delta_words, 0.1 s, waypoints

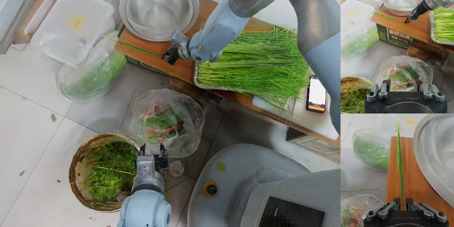R -31 966 491, -48 83 29, 41 -8 91, 11. L -55 778 89, -2 82 57, 100 0 4, 49. Camera 1010, 0 97 24, 100 0 0

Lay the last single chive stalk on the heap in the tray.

R right 23 up 39 near 25 tipaway 0 close 4 L right 1 tipaway 0 open 2
